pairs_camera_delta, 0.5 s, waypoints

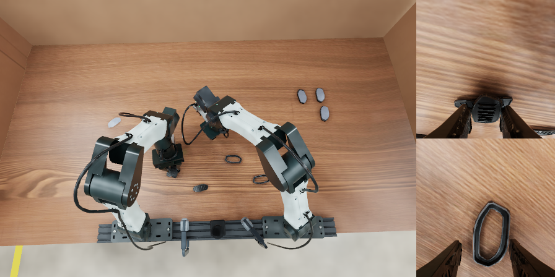R 25 -35 941, -6 18 98, 78 -60 16, 45. L -126 107 897, 12 64 76, 97 -23 4, 22. Camera 903, -4 -32 -95

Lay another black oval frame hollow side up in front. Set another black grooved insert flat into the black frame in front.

R: position x=-2 y=-5 z=-32 rotation rx=+20.8 ry=-16.6 rz=+4.6 | L: position x=+1 y=-12 z=-29 rotation rx=-0.3 ry=-0.8 rz=-1.7 grip=-5
